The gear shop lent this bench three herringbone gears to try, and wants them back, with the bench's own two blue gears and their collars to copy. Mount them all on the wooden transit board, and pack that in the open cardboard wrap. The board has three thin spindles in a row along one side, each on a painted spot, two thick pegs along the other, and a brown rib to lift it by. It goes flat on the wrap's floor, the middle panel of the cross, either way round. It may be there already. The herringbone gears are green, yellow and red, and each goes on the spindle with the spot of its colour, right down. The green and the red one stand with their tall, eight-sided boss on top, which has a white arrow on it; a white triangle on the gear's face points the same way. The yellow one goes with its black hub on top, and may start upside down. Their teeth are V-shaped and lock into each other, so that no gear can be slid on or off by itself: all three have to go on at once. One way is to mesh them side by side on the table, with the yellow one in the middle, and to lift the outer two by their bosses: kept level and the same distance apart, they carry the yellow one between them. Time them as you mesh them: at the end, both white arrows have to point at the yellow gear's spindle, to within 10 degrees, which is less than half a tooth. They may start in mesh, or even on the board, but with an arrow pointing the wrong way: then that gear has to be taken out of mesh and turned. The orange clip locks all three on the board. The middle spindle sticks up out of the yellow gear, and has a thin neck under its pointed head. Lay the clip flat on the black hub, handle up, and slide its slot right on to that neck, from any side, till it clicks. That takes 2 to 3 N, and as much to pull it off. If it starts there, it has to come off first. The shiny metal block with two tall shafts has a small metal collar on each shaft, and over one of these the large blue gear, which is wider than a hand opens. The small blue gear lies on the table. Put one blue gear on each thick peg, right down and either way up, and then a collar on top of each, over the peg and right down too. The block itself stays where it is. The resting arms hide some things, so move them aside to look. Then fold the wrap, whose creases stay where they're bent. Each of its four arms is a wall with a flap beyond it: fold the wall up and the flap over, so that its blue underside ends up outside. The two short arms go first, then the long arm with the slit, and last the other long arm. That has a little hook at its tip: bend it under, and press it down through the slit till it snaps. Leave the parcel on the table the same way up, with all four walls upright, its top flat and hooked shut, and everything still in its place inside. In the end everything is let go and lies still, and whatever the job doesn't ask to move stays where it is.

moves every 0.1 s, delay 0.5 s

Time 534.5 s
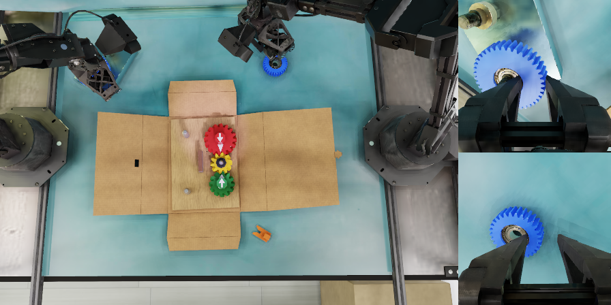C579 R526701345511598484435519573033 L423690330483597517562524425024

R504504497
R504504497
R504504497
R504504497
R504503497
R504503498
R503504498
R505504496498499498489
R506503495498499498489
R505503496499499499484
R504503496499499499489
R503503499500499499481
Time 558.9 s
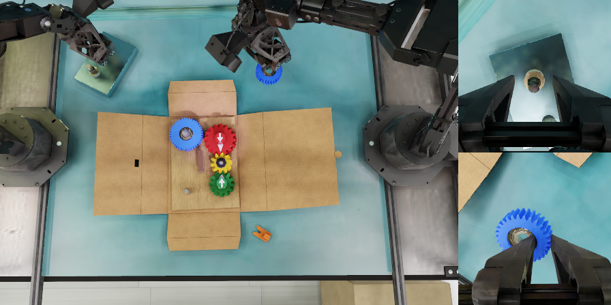C579 R522685331513597481441523577014 L426688352521594526570504429041

R473492466501506503490 L499502497
R478493472500503502490 L499502498
R478495471500503502490 L499502498
R476494470500506502490 L499501498
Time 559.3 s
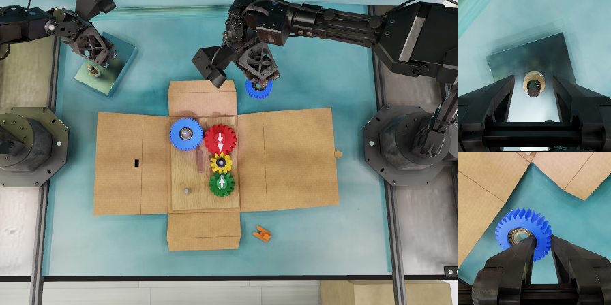C579 R516684322512597481446523581014 L426691352521594526570504429041

R473494465500507502490
R479494471500504502490
R479494471500503502490
R477494469500505502490
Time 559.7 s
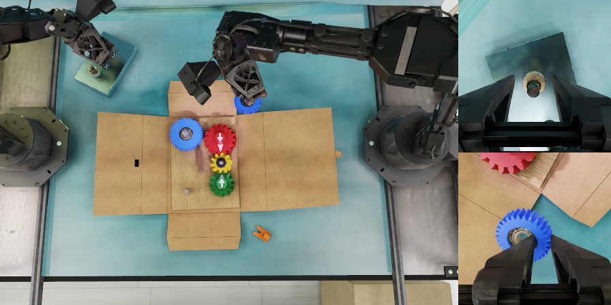C579 R509683311510598482451521585014 L426692352521594526570504429041

R474494465500507502490
R480493471499504502490
R480492470499504502490
R477492469500506502490
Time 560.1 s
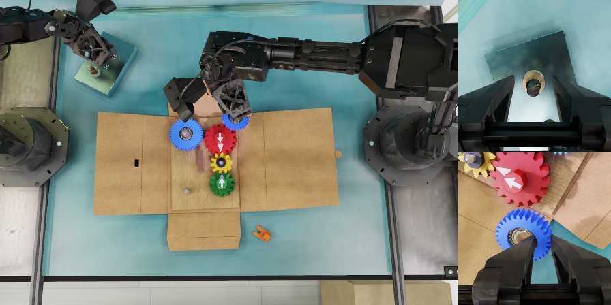C579 R502683302509598482458520588014 L426692352521594526570504429041

R473493465500506503490
R479493471499503503490
R480492469499503503490
R477491468499506502490
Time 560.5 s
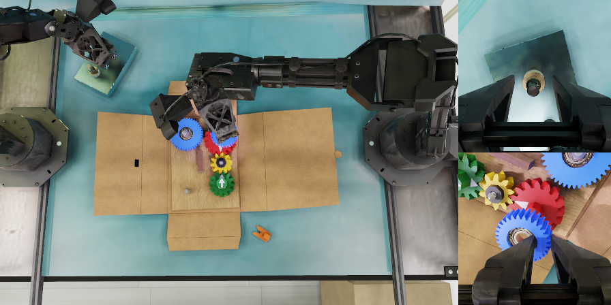C579 R496684293508598482463520591014 L426692351521594525570504429041

R474491464499507502490
R480491470499504502490
R481491470499504503490
R480491472499505503490
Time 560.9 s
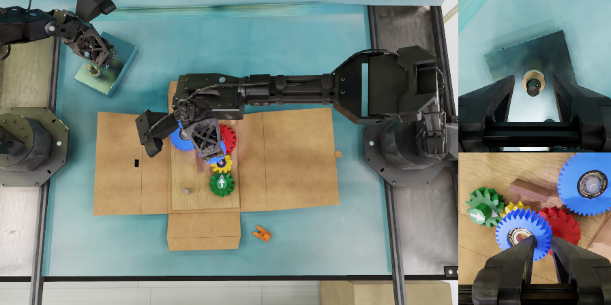C579 R489684282507598481469520593014 L426692351521594525570504429041

R481492472499505503490
R483491475499503503490
R486491478499502503490
R490493485500502503490
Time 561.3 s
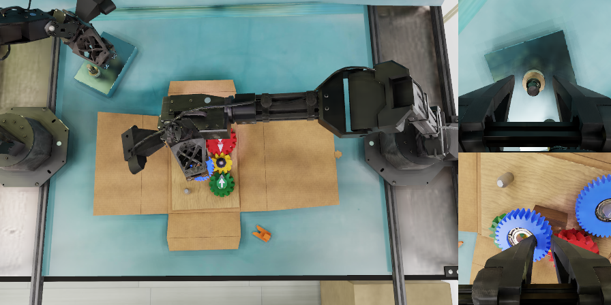C579 R483684274506598481476520595014 L426692351521594526570504429041

R493496491
R494498494
R493497494499501503490
R494497494499501503490
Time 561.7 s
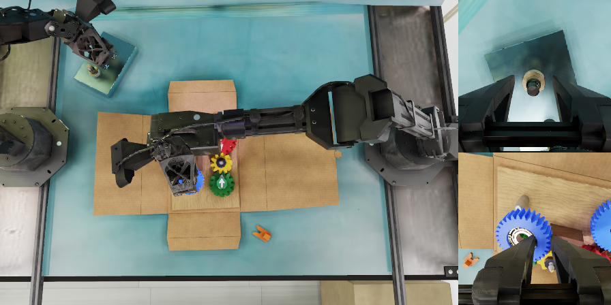C579 R477685266505598481481520596014 L426692351521594526570504429041

R494497493499500503490
R494496493499501504490
R495495494499500503490
R496492494
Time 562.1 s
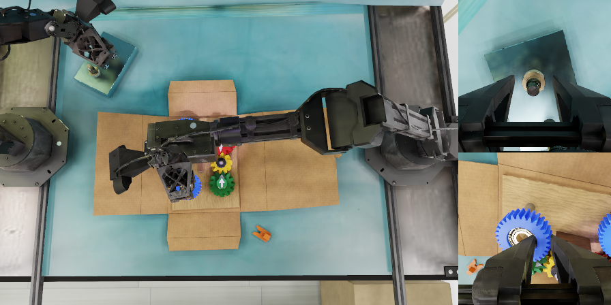C579 R476688263505598481483520596014 L426692351521594526570504429041

R498492495
R497489495
R497489495
R497490496
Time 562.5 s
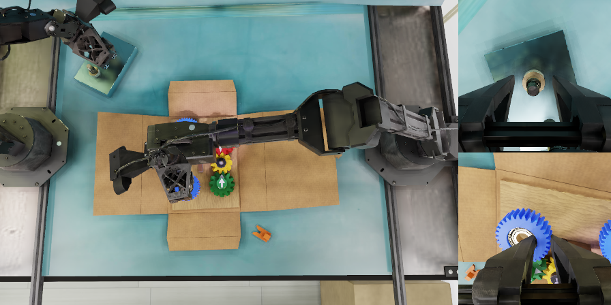C579 R475690263504598481483520597014 L426692351521594526570504429041

R497491497
R498491499
R498492499
R498493500
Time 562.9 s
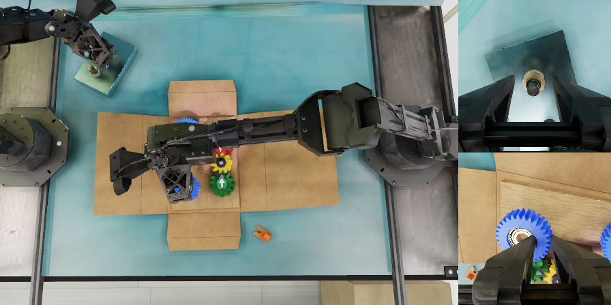C579 R475691262505598480483520596014 L426692351521594526570504429041

R499496501
R500498500
hold
hold
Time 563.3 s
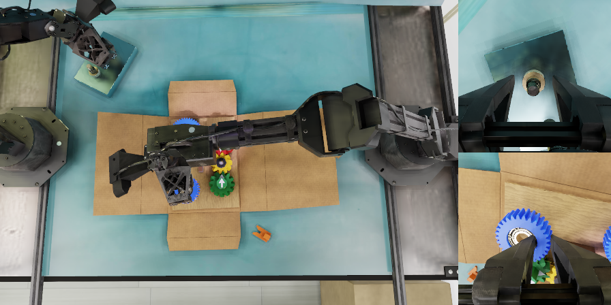C579 R474690261504598480483521596014 L426692351521594526570504429041

hold
hold
hold
hold
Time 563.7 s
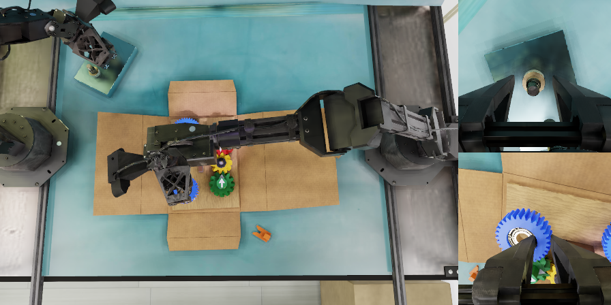C579 R474689261503598480483520596014 L426692351521594526570504429041

R501503499 L500501499499500500460
R501506498 L500500500500500500460
R503509497 L500500500500500500473
R504509498 L500501500500500500476
R504507498 L500500500500500500476
R504505499 L500500501500500500476
R504504499
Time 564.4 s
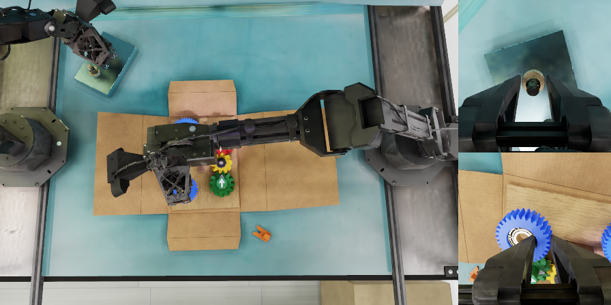C579 R473688261502598480483520596014 L426692351521594525570503429027

R503504499
R502503499
R502503500
hold
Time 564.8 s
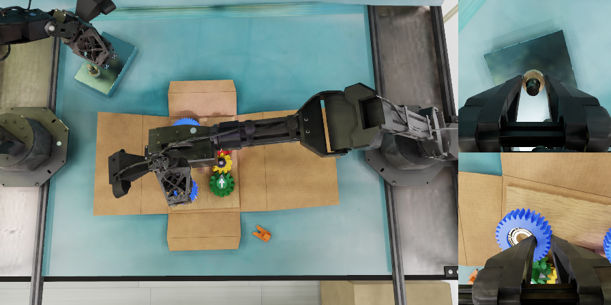C579 R474690261501598480483520596014 L426692351521594525571503429024

hold
hold
hold
R500502500
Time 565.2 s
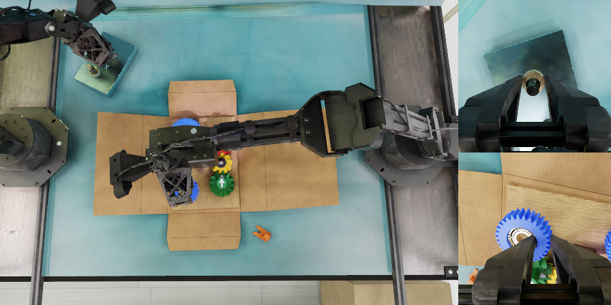C579 R474690261502598480483520596014 L426692351521594525570503429024

R500504500
R500506500
R500507499
R500507500
R501508500
R501511500
R500512501
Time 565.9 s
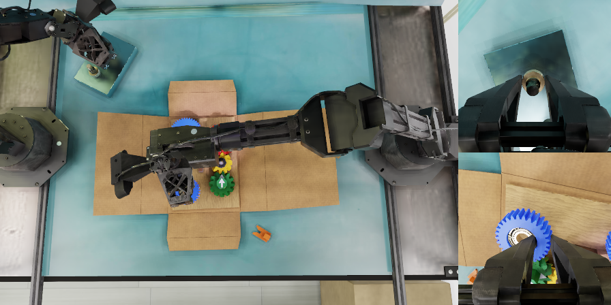C579 R474691261502598480483520596014 L426692351521594525570503429024

R501511500
R501512500
R501515500
R501515500
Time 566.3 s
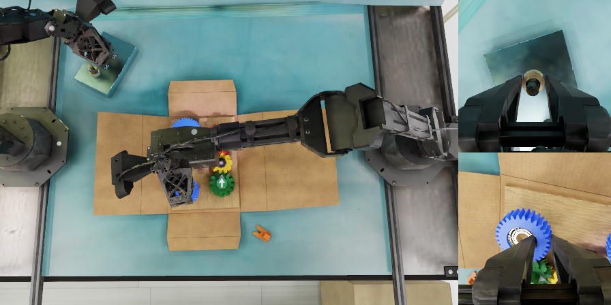C579 R474692261502598480483520596014 L426692351521594525570503429024

R502516499
R502518500
R502518500
R502519500
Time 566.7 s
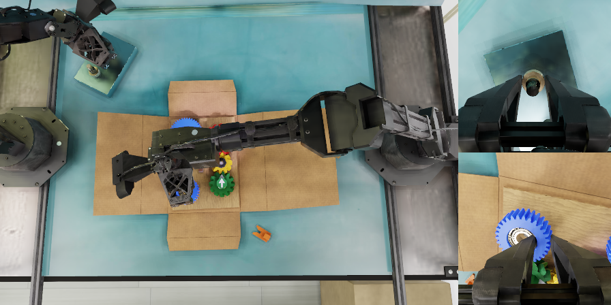C579 R474693261501598480483520596014 L426692351521594525570503429024

R502521500
R503520499
R503516499
R503513499
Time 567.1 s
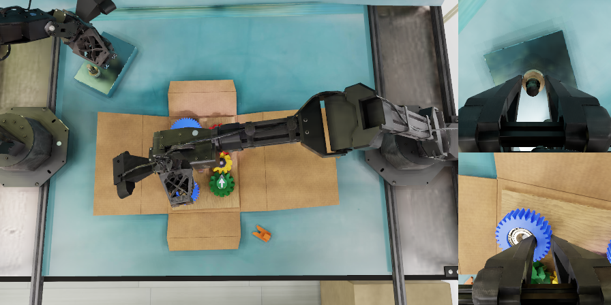C579 R474695261500598480483520596014 L426692351521594525570503429024

R502512500
R503513499
R502512499
R502509500
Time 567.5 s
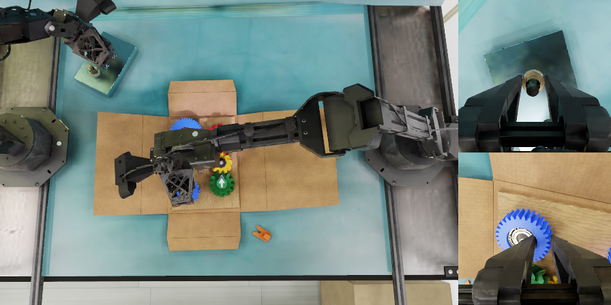C579 R474697261500598480483520596014 L426692351521594525570503429024

R501505500
R501503500
R501502500
hold
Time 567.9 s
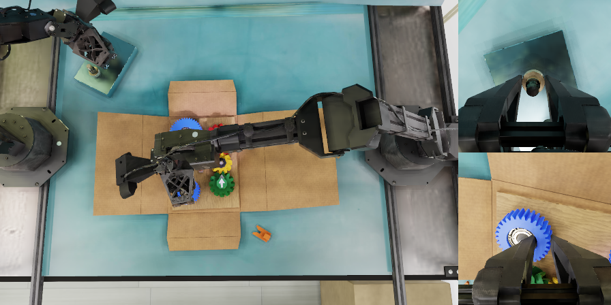C579 R474699261501598480483520596014 L426692351521594525570503429024

hold
hold
hold
hold
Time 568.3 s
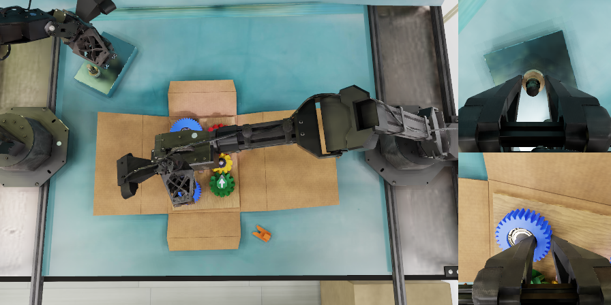C579 R474700261502598480483520596014 L426692351521594525570503429024

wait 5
R500500501501500500514 L500495499
R499501502501501500506 L500489500
R499500502 L500484500
L500481500
L500480500
L500480500
R500494501 L501480500
R499487501 L501480501
R499481501 L504474499501501499490
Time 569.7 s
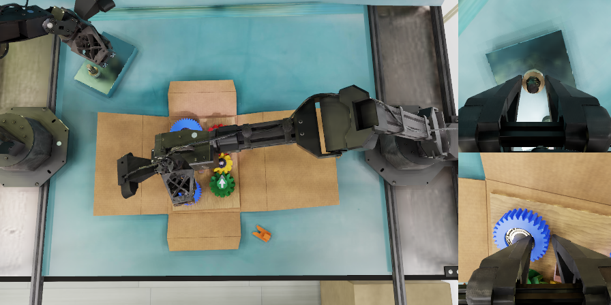C579 R474700261502598480483520596020 L426689351521595525570503429024

R498476501 L506469496
R497471501 L516477486501506499490
R496466501500501503500 L526488476501511499490
R496462501500501504500 L532495469501514499490
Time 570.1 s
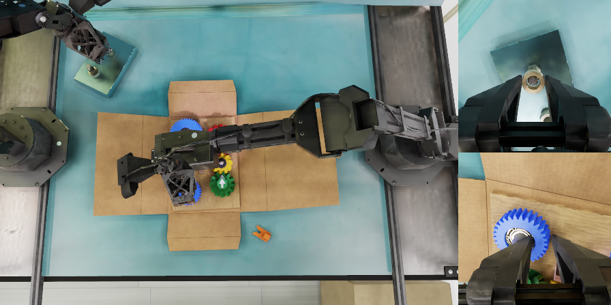C579 R475700261503598480483520597020 L426684351520595524570503429024

R496466500500501505500 L523496478501510499490
R504469495502505506500 L522497478501509499490
R512469489504508507500 L524498475501510500490
R519469485506509507500 L530499468501513500490
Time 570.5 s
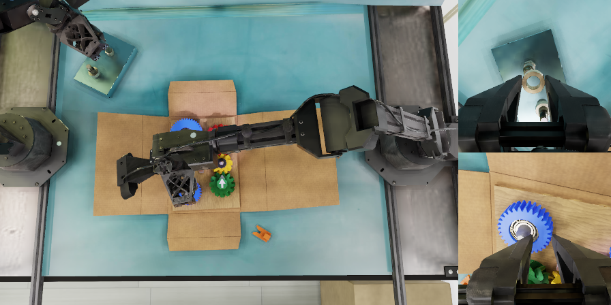C579 R476697261506598481484520597020 L428678348520595523568503427024

R514476488505506506500 L524499476501511499490
R516483489505507507500 L524499477501510499490
R520489489505510507500 L527499476501511499490
R523489488506512508500 L533499470500513499490
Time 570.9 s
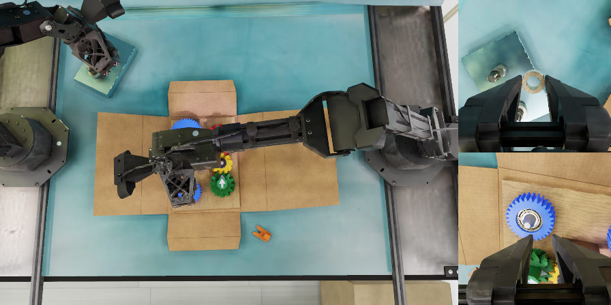C579 R476692261504598482486519597020 L435678341523595520560503420024

R517489489504508507500 L525498477500510498490
R517491488504507507500 L525498477501510498490
R520492489505509508500 L527499474501511498490
R523492487506511509500 L532499468501513498490
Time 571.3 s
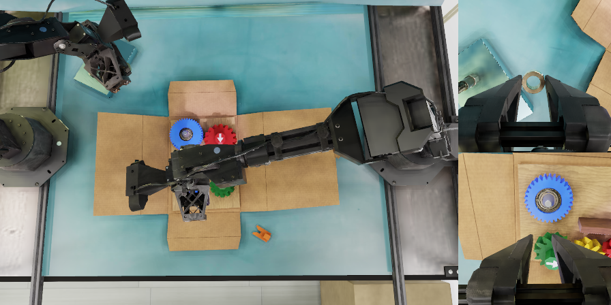C579 R483686255497599489495511599020 L444679331524596517548503412024

R517492489504508507500 L525498475500510498490
R517493489504507507505 L525498476500510498490
R520494489505509508505 L527498474501511497490
R523494488505511509500 L532498468501513497490
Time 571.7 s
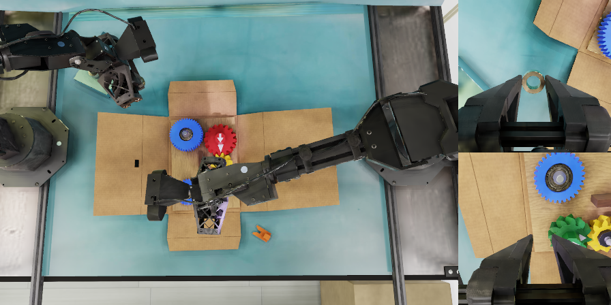C579 R491685251489599496506505600020 L453680322526596513536503407024

R518494488504507507500 L525497474501511497490
R518494489504506507500 L525498475501511497490
R520495490504509509500 L528499474501511496490
R524495487504511510500 L531501467500513497490
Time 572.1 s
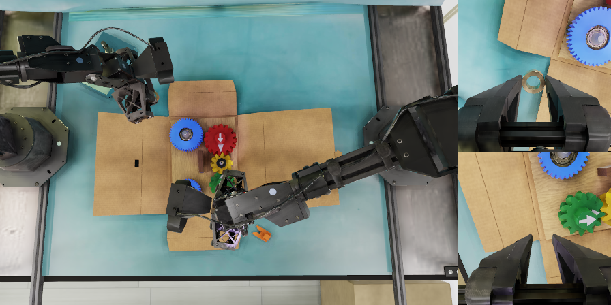C579 R498685246482598504518500598023 L462681313527596510524503403024

R516495489503506507500 L523498474500510497490
R519496489504507508500 L515505484500507497490
R524497488504511510500 L510513491500504497490
R524497487504509510500 L508513493500502497490
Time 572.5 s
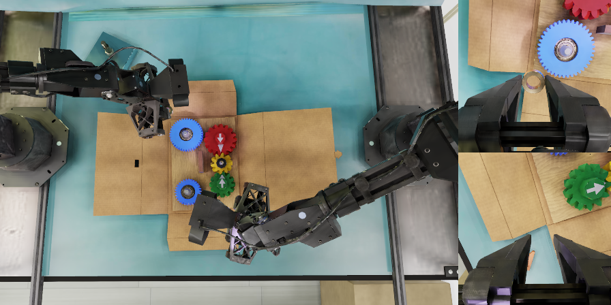C579 R505684242476596511529496596024 L470682304529595507512503401024

R521505487504506509500 L503507493
R515511493504506507500 L501502494
R512514496503505506500 L500499495
R510515497503504505500 L499498495
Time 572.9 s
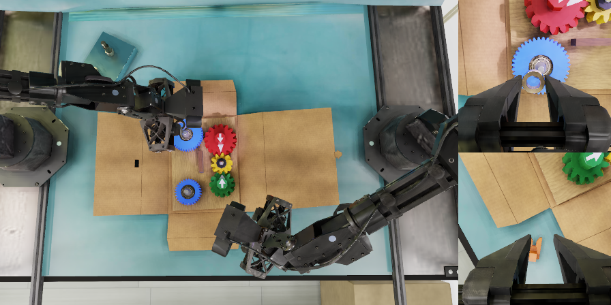C579 R513683237468593519542496591024 L477685297531595503502503400024

R506511500503501503500 L500498495
R502511502 L499498495
R500512504 L499498497
R499513504 L500497498
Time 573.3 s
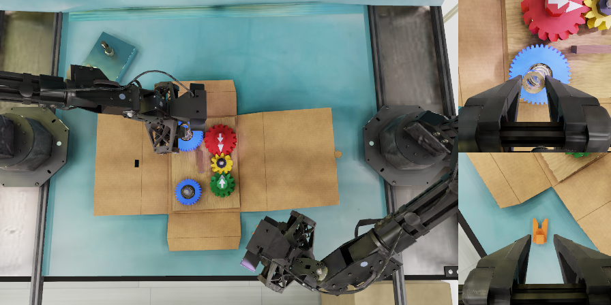C579 R520684232461589525551498586024 L479688297533594503501503400024

R500513505 L500497499
R499512506 L501497499
R499512505 L501497501
R500512505
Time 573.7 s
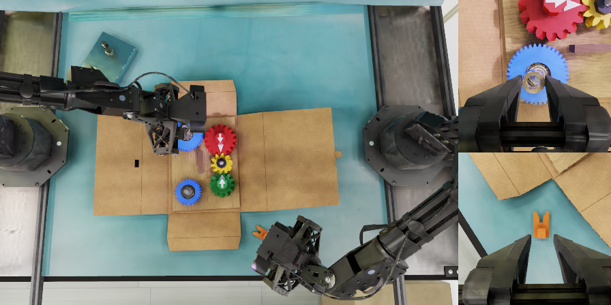C579 R523687230459587526552499585024 L479688296532595503500503400024

R499509505
R500506505
R500505506
R499503505
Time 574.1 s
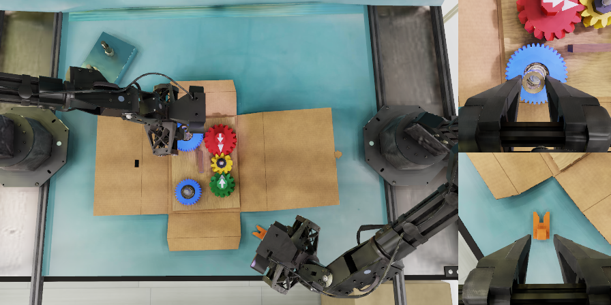C579 R523691230459587526552499585024 L479688295533594503500503400024

R499503505
R499503505
R499502504
R500502503
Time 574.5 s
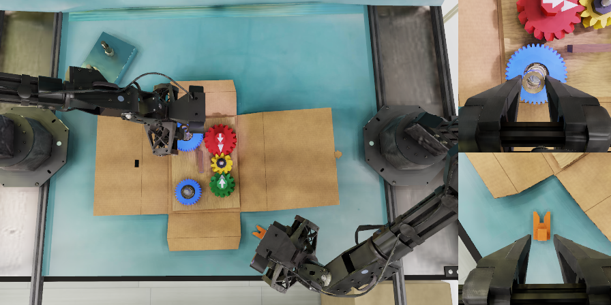C579 R523692230459587526552499585024 L479688295533594503500503400024

hold
R500501502
hold
hold
R499506500500502500500 L499504498
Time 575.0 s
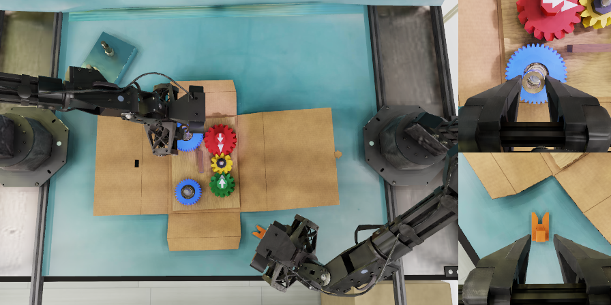C579 R523693231458587527552498586024 L479688295533594503500503400024

R498512499 L499509496501501500490
R498509498 L499508497
R498508498 L498508497
R498508499 L497508498
R498509499 L496509499
R500506499 L497507499
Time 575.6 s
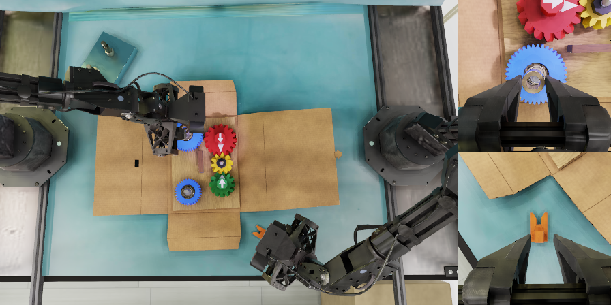C579 R523695232459587528553497585024 L479688295534594503500503400024

R500505500 L497508499
R500506500 L498505499
R501509500 L498504499
R500509500
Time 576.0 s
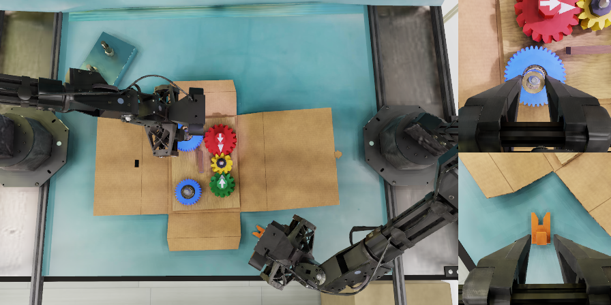C579 R522698231459587528553498585024 L479688295535594504499504400024

R500506501
R501503500
hold
hold
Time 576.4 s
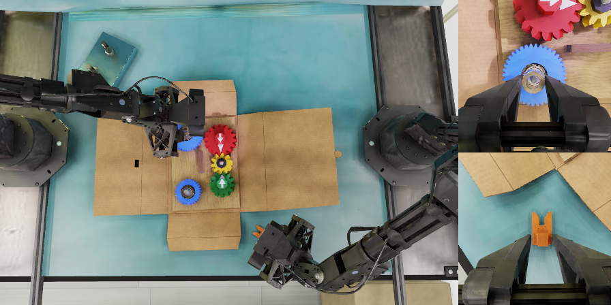C579 R522700231459587528553498585024 L479689295533594503499504400024

hold
hold
hold
hold
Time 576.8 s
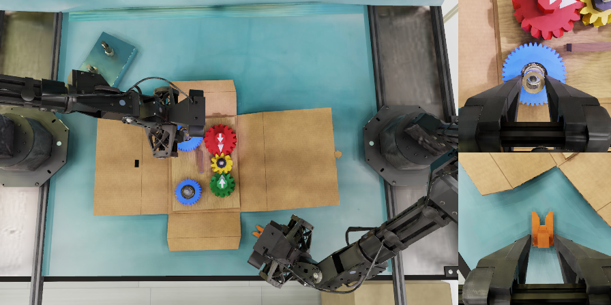C579 R522702231459587528553498585024 L478690294533594503499504400024

L500502500
L500503499
L500505500
L500505500
L499506500
L500505500
L500506500
L500508500
L500506500
L500505500
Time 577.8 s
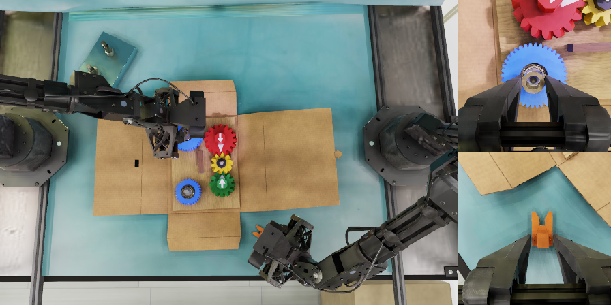C579 R522702231459587528553498585024 L478691294533594503499504400024

L500506500
L500506500
L501503500
hold
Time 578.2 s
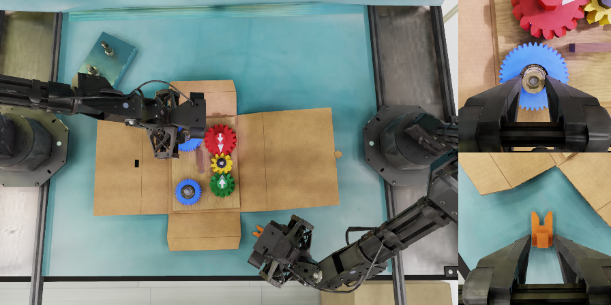C579 R522702231459587528553498585024 L478694295533594504500504400024

hold
hold
hold
hold
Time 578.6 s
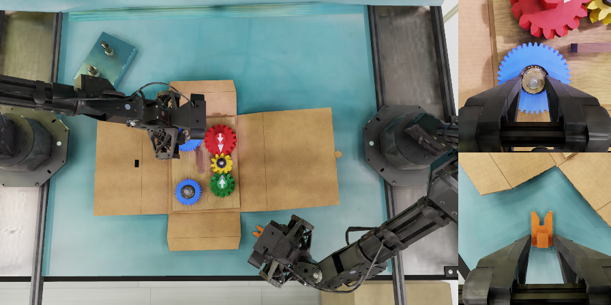C579 R522702231459587528553498585024 L478696295533594504500504400024

R500499500500501500476
R499500500500501500476
R499499499500500500489
R499499499499500500490
R500500499499500500490
R499500500500500500490
